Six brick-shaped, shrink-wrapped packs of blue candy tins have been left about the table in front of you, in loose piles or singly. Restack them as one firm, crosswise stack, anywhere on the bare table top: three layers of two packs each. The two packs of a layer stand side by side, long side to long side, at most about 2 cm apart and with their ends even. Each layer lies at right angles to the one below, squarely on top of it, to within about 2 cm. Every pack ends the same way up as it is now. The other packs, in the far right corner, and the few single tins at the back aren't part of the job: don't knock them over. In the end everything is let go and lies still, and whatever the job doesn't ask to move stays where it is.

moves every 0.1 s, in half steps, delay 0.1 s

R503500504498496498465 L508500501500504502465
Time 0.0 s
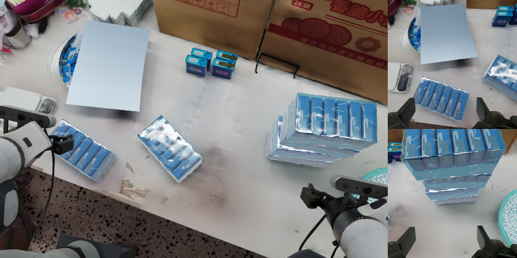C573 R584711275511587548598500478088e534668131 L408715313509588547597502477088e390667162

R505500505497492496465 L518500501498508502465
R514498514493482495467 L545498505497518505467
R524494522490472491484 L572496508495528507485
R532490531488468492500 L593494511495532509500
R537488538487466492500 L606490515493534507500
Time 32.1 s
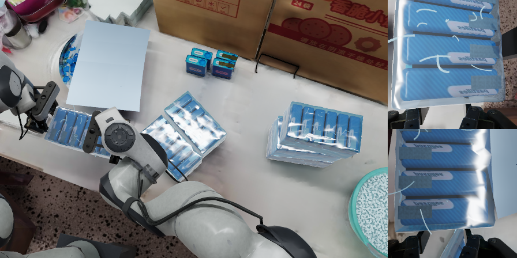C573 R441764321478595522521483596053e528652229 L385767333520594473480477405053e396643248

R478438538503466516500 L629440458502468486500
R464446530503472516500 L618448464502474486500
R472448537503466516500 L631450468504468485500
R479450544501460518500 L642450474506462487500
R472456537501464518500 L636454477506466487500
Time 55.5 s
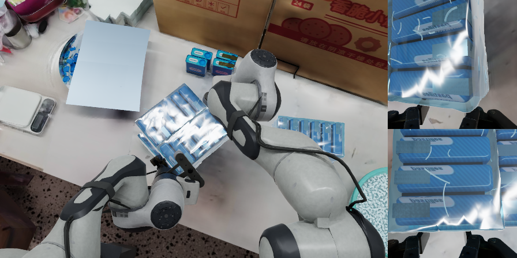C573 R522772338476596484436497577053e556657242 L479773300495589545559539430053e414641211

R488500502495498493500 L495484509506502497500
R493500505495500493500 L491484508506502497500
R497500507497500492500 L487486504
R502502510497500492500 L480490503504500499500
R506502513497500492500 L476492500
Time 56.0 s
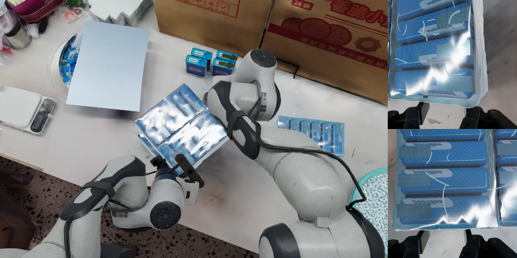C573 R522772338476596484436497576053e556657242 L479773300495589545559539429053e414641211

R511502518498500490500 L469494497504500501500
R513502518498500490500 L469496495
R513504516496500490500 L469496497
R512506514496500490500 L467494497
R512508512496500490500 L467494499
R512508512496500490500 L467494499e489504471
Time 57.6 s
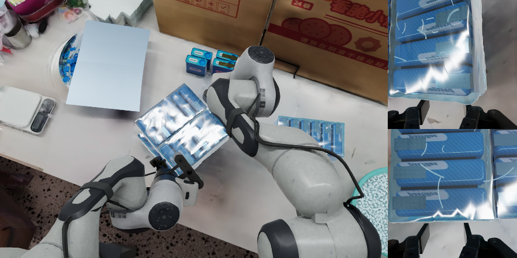C573 R524773340479596484436499577053e556658244 L478773299495589545559539430053e413641210

L478494502
L488496502
hold
hold
hold
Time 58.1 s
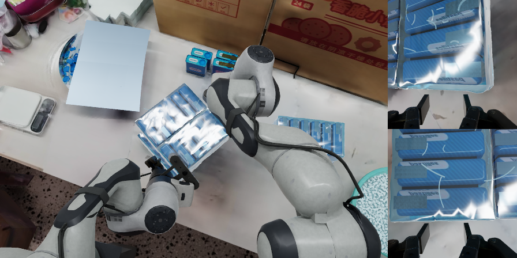C573 R524773340480597483436500576053e555658244 L475772300494588547559542431053e411641206

L502502498
L502502498
L504502497
L502502498
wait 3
R515470508 L493472485
R531440515 L485442472
R545406505500502500500 L497406470498504498500
R553384491500504500500 L512380474501506496500
R578382467502512502500 L536380484499514492500
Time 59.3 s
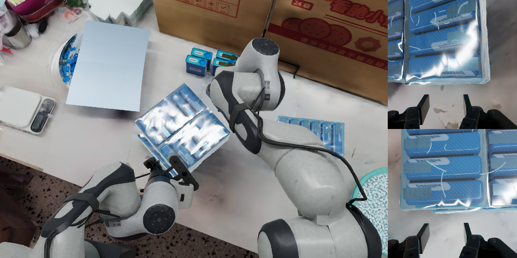C573 R529764343481597483437501577053e556657242 L475763296494589545558539429053e405642202

R599388449502518502500 L558392492496518490500
R604416442503522504500 L568426507490522491500
R596444442501524508500 L572456516487522494500
R584466443501524508500 L573480522483520497500
R553482453502516510500 L560498518484514499500
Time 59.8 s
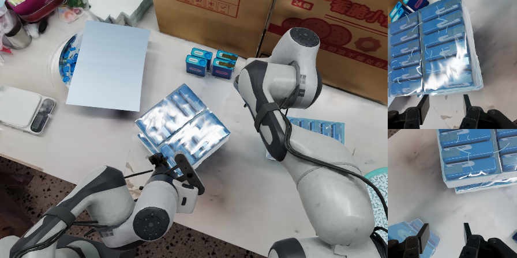C573 R550749338482597485448503585053e559651233 L484746297506589545549537421053e395644197

R552488457502516510500 L568510521481516497500
R554490461504518510500 L577516526481518497500
R568490460504520510500 L586516532479520495500
R553488465504516510500 L578518530483516495500
R557490466506518509500 L583520533481518495500
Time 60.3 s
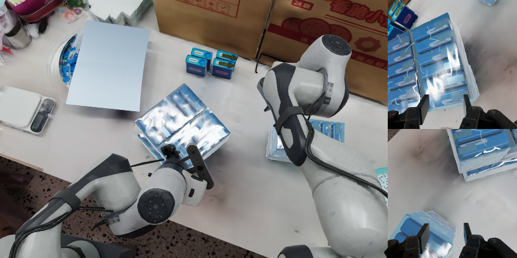C573 R564748334480597487458504591053e561649229 L493744300512591539540531414053e398641205

R559490466506518509500 L589522536481520495500
R567492465506522509500 L596520541481522495500
R552492469506518509500 L583520537483516497500
R554494469508520509500 L588524540483516497500
R556494468508520509500 L592526541483518497500
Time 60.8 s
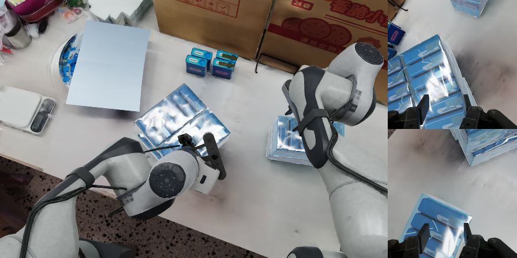C573 R578748330478597489469504595053e564648227 L504744305517593531530525408053e405639217

R565496467507522507500 L601526546481522495500
R550496473509520507500 L586526540483518497500
R555496475509522507500 L588528544481518497500
R557498476509524507500 L593530545482520499500
R567500475509526507500 L601528548480522499500
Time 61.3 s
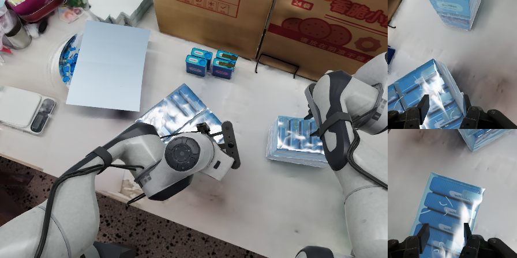C573 R593748326478597491480505598053e567648225 L517745311523595522517519403053e413640228

R551498479509522507500 L588528542482516499500
R551502479509524507500 L593532545482518499500
R554504483509524507500 L597534547480520499500
R564506481509528507500 L604534552480522499500
R549506488509522507500 L591532546482516499500
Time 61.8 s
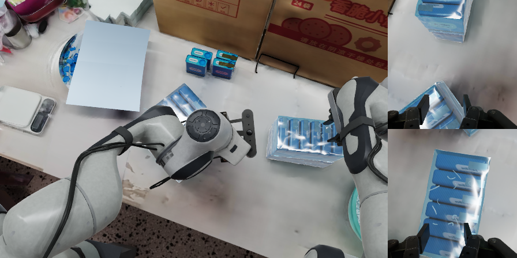C573 R608749321477597495495504600053e570648224 L531745318525596512502511401053e423644241

R553510491509522507500 L595536545482514499500
R556514497509522507500 L600538542482514499500
R563518500509522507500 L608538541482516499500
R552516506509518507500 L595536535484512499500
R551516512509514507500 L590540532486510498500
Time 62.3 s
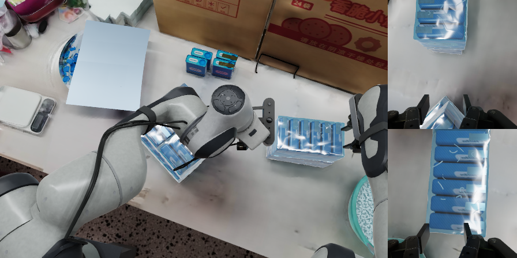C573 R619750317477597497505504600053e572649224 L544747323525597504493506400053e431650251

R546514519509510507500 L580540529488506498500
R542512521511508506500 L571538527489504498500
R538512522511508506500 L563536524490502500500
R532510521511506506500 L553536524492502499500
R519508519509504507500 L540534522494502501500
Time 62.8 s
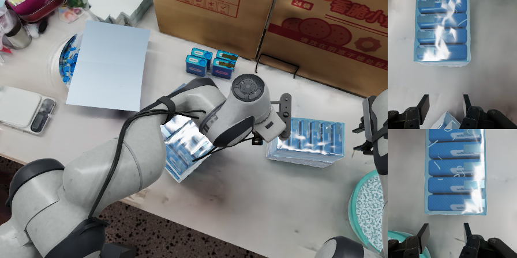C573 R628752317477597498510504599053e576651226 L554749325526597500490502401053e438657258

R515508520509502507500 L534536521
R511510518509502507500 L528536520
R513510518509502507500 L528538520
R515512516509500507500 L528540520
R515512516511500506500 L528542520494498501500
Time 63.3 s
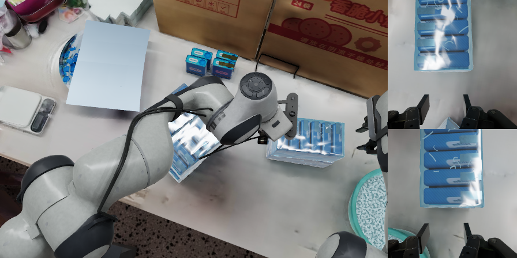C573 R631754318477597498511504599053e578653228 L558751325526597499488502401053e442660261

R512510514511500506500 L523540518494496501500
R509508515511500506500 L519536519494496501500
R504504513511500506500 L515534518494496501500
R503502516511500506500 L513530518496496501500
R502500514511500506500 L511530516
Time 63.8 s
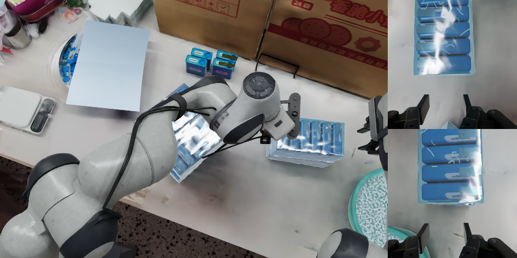C573 R632755318477597498511505599053e579653228 L559752326526597499488502401053e443662262

R502500514511500506500 L511530516
R500502514511500506500 L511530516
R500502514511498506500 L511530516496496501500
R500502514511498506500 L511530516496496501500
R500502514511500506500 L511530516496496501500
R500502514511500506500 L511528514496496501500
R500502514511500506500 L508522511496496501500
R500502514511500506500 L503514506
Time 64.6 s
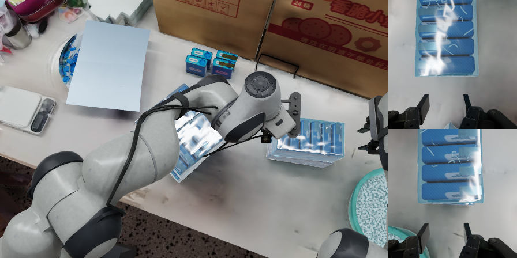C573 R632755318477597498511504599053e579653228 L561755327526597498489501401053e444664263

R500502514511500506500 L500504502
R500502514511500506500
R502502510509500507500 L496498499
R501502506507500503500 L494500499
R499502504 L494502499
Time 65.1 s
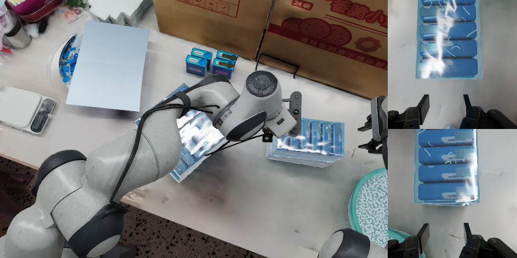C573 R633756319475597502511501599053e579654228 L561755328526597498489501401053e445665264

R495500505 L494502499
R492500503 L494502499
R492500503 L494502499
R492500501 L494502499
R492500501 L494502499
R492500501 L496502499
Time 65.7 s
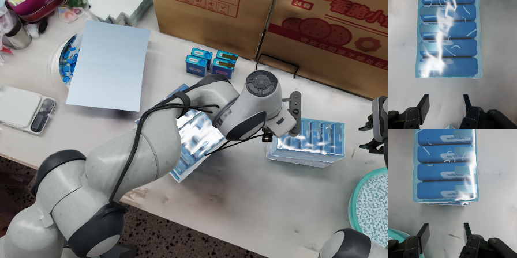C573 R633755320475597503511500599053e580654228 L561755328526597498489501401053e445665264

R492500501
R492500501
R494500501
R496500499
R497500496
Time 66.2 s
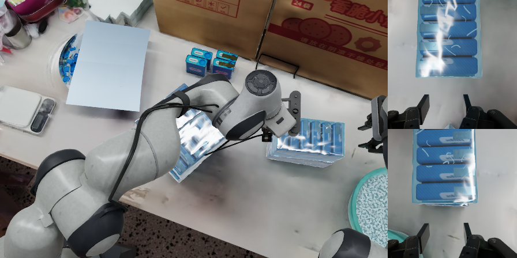C573 R632756320474597503511500599053e580654228 L561756328526597497490500401053e444665265

R497500496
R499500496
R499500496
R499500496
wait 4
R498498498
R498496498
R498496498
R498496498
R500496498
R497526496 L498528498
R495556493 L495558497
R495566493 L495566497
R489582496 L508582499
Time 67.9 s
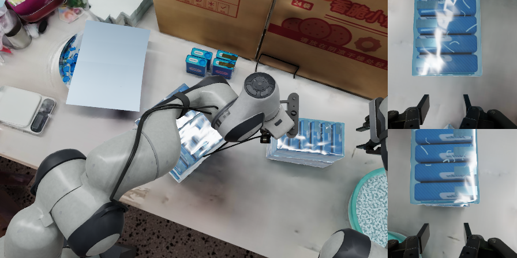C573 R631761319475597504511499599053e580654229 L559761327525597497490500401053e445666265

R484590501 L518588501
R485582505 L525578502
R469560509 L543558501
R453538512498498502500 L560534498
R436514515497498507500 L578502495501500492500
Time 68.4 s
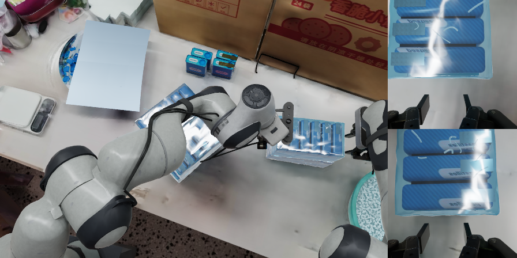C573 R627774319474596503511500599053e581655230 L562774326525597497489499401053e447670268

R425500514497498509500 L592482493502500488500
R429484514498500511500 L588466495501500484500
R423472513496500513500 L589454497503500481500
R419448513498500512500 L587428498503500479500
R415424516498500511500 L585404498502500477500
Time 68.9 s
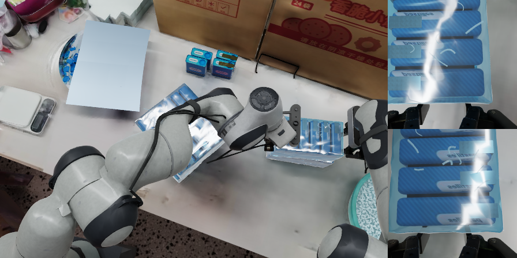C573 R623774320473596504510499599053e580655230 L566773325526596497490500401053e449672268

R396398511498502512500 L566380497503502479500
R375384507496502513500 L546364494503504479500
R374404501494502515500 L545382489503504481500
R351402492492506515500 L520380488503510481500
R360432489492506515500 L531408481501510482500
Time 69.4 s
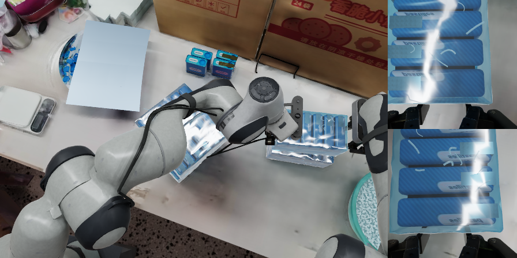C573 R621760322475596507512496599053e575651225 L564760328527596498489501401053e445668267

R341424484492510515500 L513402480501512482500
R358440485492506515500 L529418477499510480500
R341424482492512515500 L515404479499516480500
R357438483492510515500 L530416475497514480500e484472476
R343422482494516515500 L516402477497520480500
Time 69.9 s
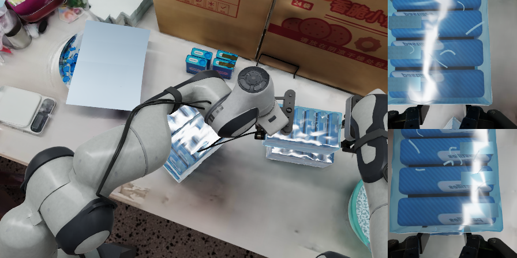C573 R611752321475596508518496598053e569646219 L554752329525597497482502402053e439662265

R360436485494512513500 L532416474497514480500
R341424484496516513500 L516408475499520480500
R358438489496512513500 L532422472498516478500
R340428486496516515500 L514412473496520478500
R359440491496512515500 L531424468496516478500
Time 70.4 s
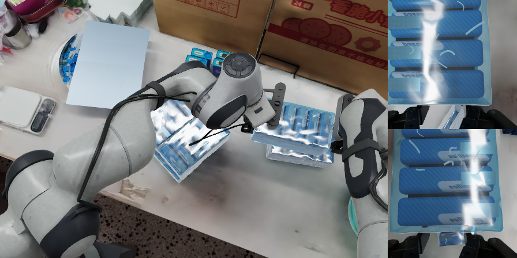C573 R600744318476596511527496596053e562642211 L545744332524597495473501404053e434657263

R348440491498514514500 L523424468495518481500
R343438492498516512500 L517424467495520481500
R359446495498512512500 L531432465495516481500
R358444497500512512500 L531434465494516479500
R352444498500514512500 L524434464494518479500
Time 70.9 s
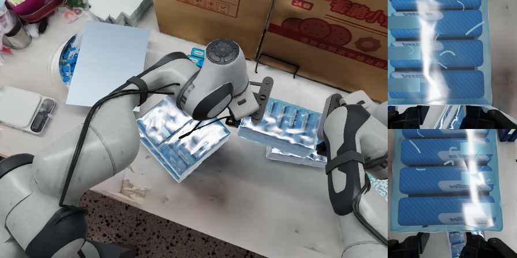C573 R589738315476596512535497594053e555640203 L535739334523597492465501406053e429653260

R367452502500512512500 L536440460494514479500
R354450502502514512500 L526440461495516481500
R353450504504514512500 L522440460495518481500
R339450505504516512500 L512440462493520481500
R360454509506512511500 L528444459492516479500
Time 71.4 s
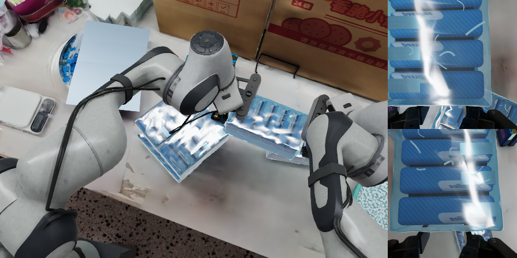C573 R577735312476596513543498590053e549639196 L525736335521597490457500410053e425651258

R354454510506514511500 L523446458492518479500
R356454512506514511500 L525450457492518479500
R344456512508518511500 L515452457493520481500
R363456517508514511500 L529454455493516481500
R355456516508514511500 L523456454493518481500
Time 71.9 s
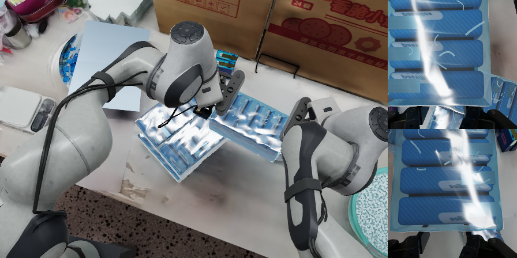C573 R563734309477596515551499586053e544639189 L514735338520597488449499414053e421649256

R357454518510514511500 L524456451493518481500
R345456520510518511500 L514460453491520481500
R364456523510514511500 L528460451491516481500
R356454524512516510500 L522462450491518481500
R358454524512516512500 L524464449491518481500
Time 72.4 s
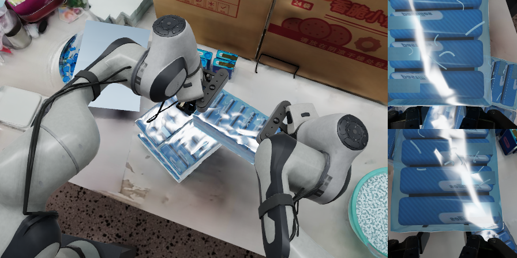C573 R551734307479596516558499581053e539640183 L504735340518597486442499419053e418647255

R346454526512518512500 L512466449491522481500
R367452528512514512500 L528464447489518482500
R361452529514514512500 L519468446489518482500
R363450531514514512500 L521468444489518482500
R351452531514518512500 L511472443489520482500
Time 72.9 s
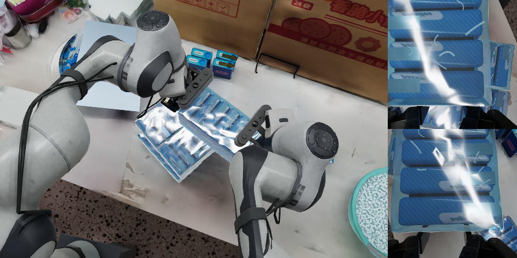C573 R538735305480596518565499576053e536642178 L494736342517597484435498424053e416646254

R369450532514514512500 L525470441489516482500
R364450533514514512500 L516472440489518484500
R366448534516514513500 L518472440489518484500
R354452536516514513500 L504476440487518484500
R372448537516512513500 L518474438487514484500
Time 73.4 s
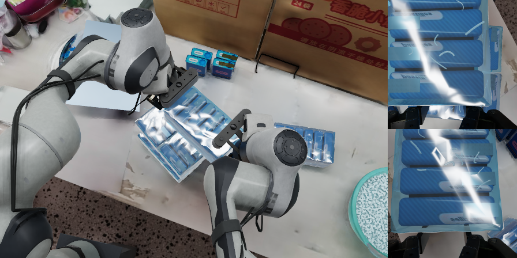C573 R525737304482596520571499571053e533643175 L483738343515597482429498429053e414646253

R366450538516510513500 L510478438487514484500
R373448539516510513500 L512478435489514484500
R363452541516510513500 L498486438489512484500
R353458543516508513500 L486490438489510484500
R374452545516506513500 L504486437489508484500
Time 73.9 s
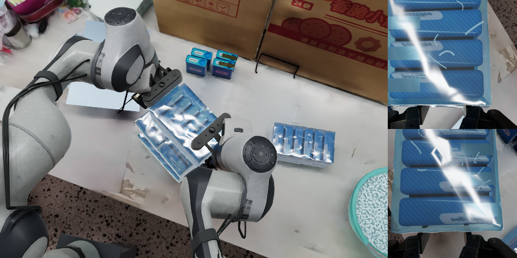C573 R512740302484596521574498567053e532643174 L472741344514597480426497433053e412645252

R380458546516504513500 L508490440489508486500
R387462549515504516500 L511492441491506485500
R391468553515504516500 L515498445491506485500
R393474554513502516500 L515500447493506485500
R404472555511502518500 L526498447493504485500
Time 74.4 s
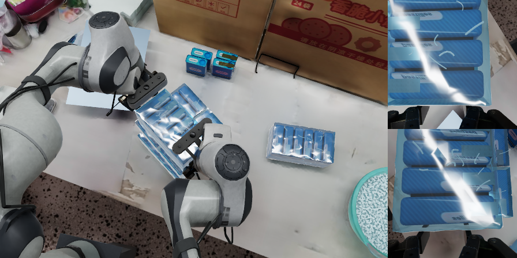C573 R502744301485596523575496566053e531643174 L463746343514597479425496434053e410644250

R414470555511502518500 L536494447493504485500
R432478542507502515500 L535496454494504487500
R444486530504502513500 L532498460494504487500
R446482529504502513500 L532498460494504489500
R457480521504502512500 L520498474496504488500
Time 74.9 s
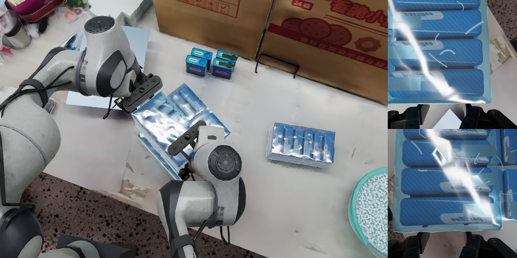C573 R500749300485597521575497567053e531643177 L461749343514597479425496434053e410644250

R464476516504502510500 L512494486498504490500
R471480509501502508500 L505494495498502490500
R476482504501502508500 L500494502501502492500
R480484499499502506500 L495494507501502492500
R483486495499502506500 L494494511503502491500
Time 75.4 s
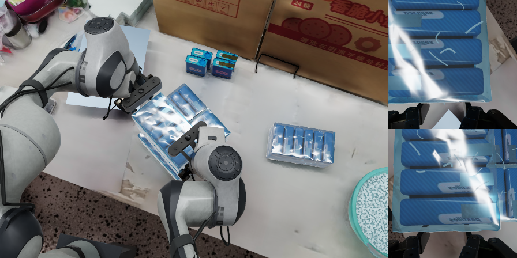C573 R500749300484597521575498566053e531643177 L461749343514597479425496434053e409644250

R488488492 L492492515503502491500
R490490488 L491492518503502491500
R494490487499502504500 L491492520503502493500
R492488487 L495492519503502493500
R490484491 L499492518503502493500
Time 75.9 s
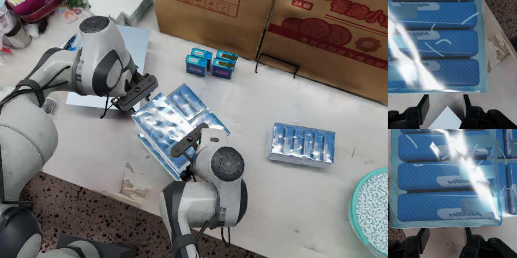C573 R502751299484597519576499565053e532643177 L458749344514597479425497434053e409644250

R487480494 L503492516503502493500
R485478496 L504492513503502493500
R485476496 L504492513503502493500
R485476496 L504492513503502493500
R487478496 L504494512503502493500
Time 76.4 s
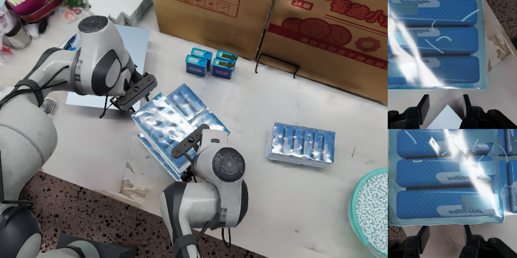C573 R501751298484597519576500565053e532643177 L458749345514597480425497434053e409644250

R489482498 L504494512503502493500
R489484498 L504494512501502494500
R491486497 L504494510501502494500
R493488497 L504494510501502494500
R493490497 L504494510501502494500
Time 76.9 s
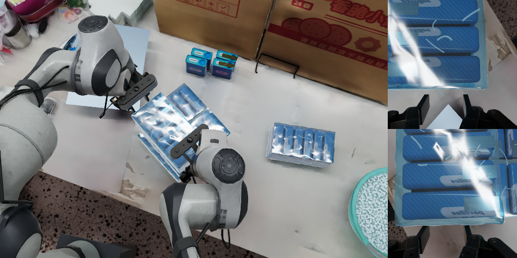C573 R501749298483596520575499566053e533643176 L458749345515597480425497434053e409644250

R493490497 L504494510501502494500
R495492497 L504494510501502494500
R495492497 L506494509501502494500
R495494497 L509494507501502494500
R495494497 L511494504
R495494497 L511494502
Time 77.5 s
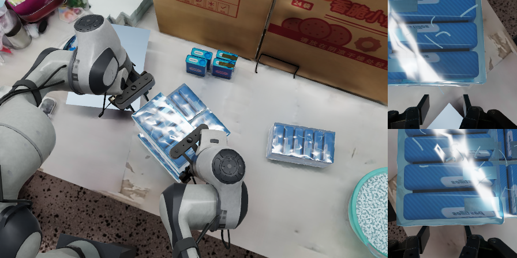C573 R501749298483596520575499566053e533643175 L457749346516597480424499434053e409644250

R495494497 L509496503
R495494497 L509496503
R495494497 L506496501
R497496496 L504498501
R500496498
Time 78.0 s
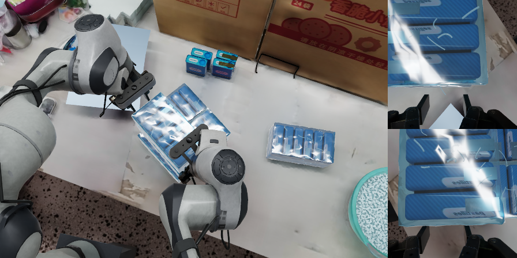C573 R500749298483596521576500565053e533643175 L458748346517597481424500435053e409644250

hold
hold
L504498501
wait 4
R515470491 L496472513
R531442481 L490442528
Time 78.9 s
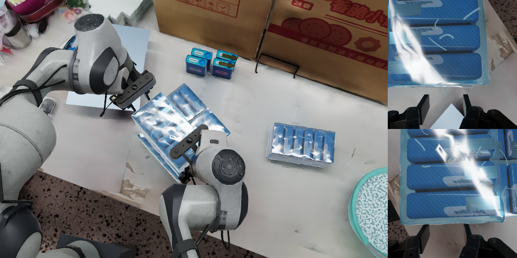C573 R500748297483596520576500565053e533643173 L458748346517597481424501435053e409644250

R558414492500498498500 L517416532
R578398507504494497500 L544404531498498500500
R590414519503490495500 L565420524498494502500
R600438528503488493500 L574444520496490503500
R605462533501486492500 L576464516496488503500
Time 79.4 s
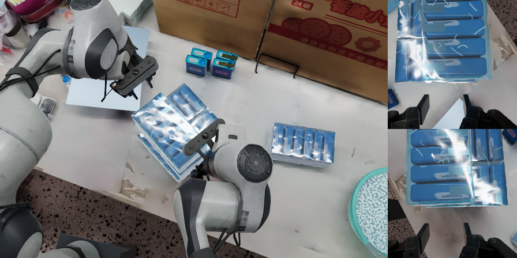C573 R511731297480596520575502566053e534645167 L465731351519597483425503434053e410645251

R584486529499488492500 L553484514494490503500
R584496531497488492500 L551492512495488505500
R589502534497484492500 L550494510495486505500
R600502540497482492500 L560492506497484505500
R583508537495484493500 L547494504497488505500
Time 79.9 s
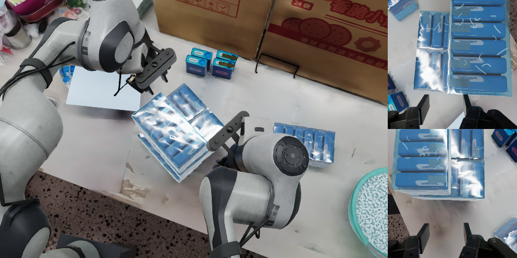C573 R525726300479596521571500570053e535644168 L476728352520596482429502429053e412646255

R588514540495484493500 L549500502499486504500
R594522539495482493500 L551506500499484504500
R604526541495480493500 L559510500499482504500
R587524534495484493500 L549508502499486504500
R591530534495484493500 L553514501501486504500
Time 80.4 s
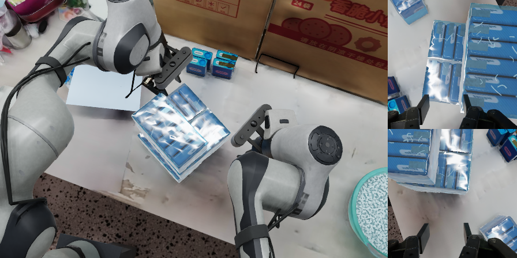C573 R539726304478595520566500575053e538642174 L487728351521596483435501424053e415647257

R595534533495482493500 L557518501501484504500
R605538533495480493500 L563524500501482504500
R588536530495484493500 L551520500501486504500
R592540529493484495500 L551524500501486504500
R594546529493482493500 L552528497503484504500
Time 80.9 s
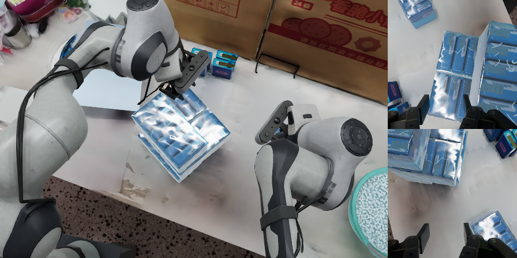C573 R552729307476595518560500580053e542640180 L497731349522596483441500420053e418649258

R606550529495480493500 L560532496503482504500
R589544526495484493500 L548526496503484506500
R592546527495482493500 L549530492503484506500
R596548529495480493500 L551532491503484506500
R606552529495478493500 L557536489503482506500
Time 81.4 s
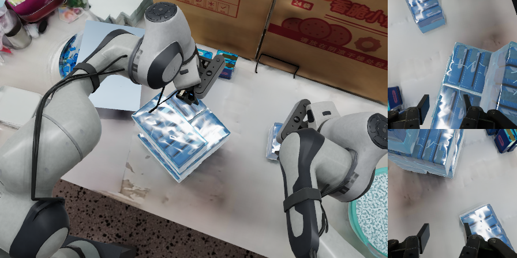C573 R565733309475596516553499585053e547639188 L508735347524596485448500415053e421650260

R591548525495484493500 L543532491503486506500
R594552527495484493500 L547536490503486506500
R598556526495482493500 L549538490503484506500
R606560527495478493500 L557542489503482506500
R591554523495482493500 L545534490503486506500
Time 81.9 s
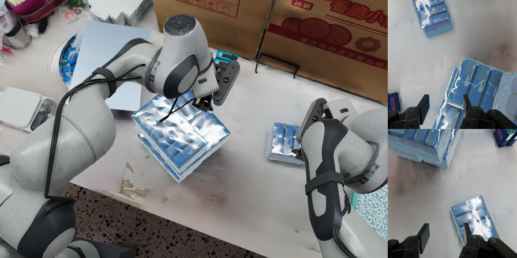C573 R579738311474595515546499589053e552639196 L519741344525596487455499410053e424652261

R593560525493482493500 L547538488503486506500
R593566525493480493500 L549542488503484506500
R601572524495478493500 L557548487505482503500
R586564520495482493500 L547540490505484503500
R590570519493482493500 L549544488503484504500
